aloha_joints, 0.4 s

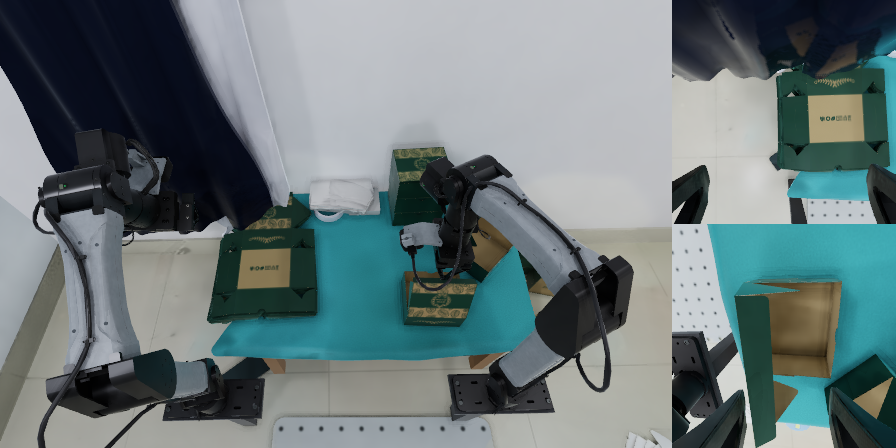R joints 25 93 88 -92 -6 -62, 224 -186 195, -15 4 -99, 99 -6 -16, 54. L joints 13 78 99 -85 7 12, 276 356 318, 45 -2 -89, 0 -100 2, 98. Camera -131 30 903, 55 1 -84, -2 -100 -2
[0.230, 1.368, 1.733, -1.484, 0.120, 0.202, 1.00, 0.442, 1.632, 1.545, -1.607, -0.103, -1.078, 0.55]

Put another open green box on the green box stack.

[0.230, 1.368, 1.733, -1.484, 0.120, 0.202, 1.00, 0.394, 1.686, 1.530, -1.474, -0.037, -1.128, 0.53]
